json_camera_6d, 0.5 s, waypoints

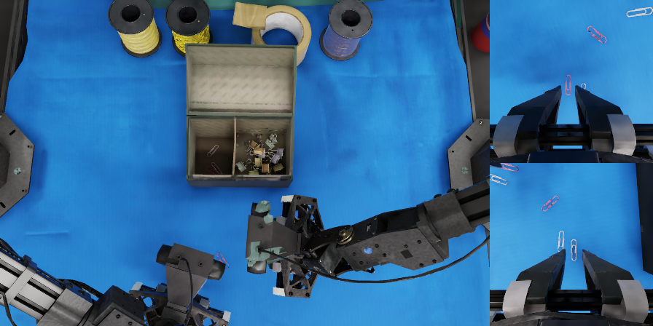R 40 138 730, -49 15 86, 10 -97 23, 16. L -96 217 712, 6 -7 100, 95 31 -3, 16. Camera 781, 2 -23 -97
{"right": {"position": [0.040, 0.138, 0.730], "rotation": [-0.863, -0.201, -0.463, 0.105, -0.969, 0.225], "gripper": 0.016}, "left": {"position": [-0.096, 0.217, 0.712], "rotation": [0.303, -0.949, -0.085, 0.951, 0.306, -0.033], "gripper": 0.016}}

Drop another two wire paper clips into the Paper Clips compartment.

{"right": {"position": [0.045, 0.142, 0.749], "rotation": [-0.878, -0.197, -0.436, 0.106, -0.969, 0.225], "gripper": 0.017}, "left": {"position": [-0.097, 0.222, 0.728], "rotation": [0.317, -0.945, -0.076, 0.947, 0.319, -0.024], "gripper": 0.016}}
